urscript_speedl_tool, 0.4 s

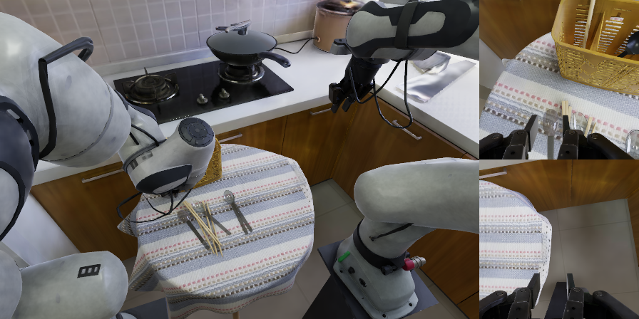R 301 486 669, -12 99 12, 95 7 31, 35. L -179 661 490, -27 92 29, 78 3 62, 32. Camera 791, 0 73 68, 100 0 0

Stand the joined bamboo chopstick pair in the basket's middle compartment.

speedl(in_tool([-0.001, 0.000, 0.000, 0.00, 0.00, 0.00]), a=5) # right
rq_move(154) # right
speedl(in_tool([0.007, 0.011, 0.087, -0.01, -0.19, -0.02]), a=5) # left
rq_move(161) # left
